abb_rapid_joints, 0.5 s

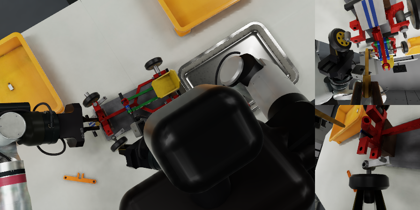R joints -63 -24 105 -106 30 65 60, 209 104 88, 56 61 -56, 12 -73 -68, 14. L joints -43 48 -16 -84 102 91 8, 305 137 198, -29 -76 -58, 89 -44 12, 12. Camera 89 63 1285, 15 -9 -98, -53 -85 0
T_ROB_R: MoveAbsJ [-63.4,-24.3,105.3,-106.0,30.3,64.9,59.5], vmax, fine, tool0;
T_ROB_R: g_MoveTo 14.1;
T_ROB_L: MoveAbsJ [-42.5,47.6,-16.2,-84.0,101.8,91.4,7.8], vmax, fine, tool0;
T_ROB_L: g_MoveTo 11.7;

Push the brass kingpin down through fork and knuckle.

T_ROB_R: MoveAbsJ [-63.7,-24.4,105.1,-105.8,30.1,64.6,59.6], vmax, fine, tool0;
T_ROB_R: g_MoveTo 0.0;
T_ROB_L: MoveAbsJ [-38.1,43.4,-14.8,-79.4,103.7,91.5,5.6], vmax, fine, tool0;
T_ROB_L: g_MoveTo 0.0;
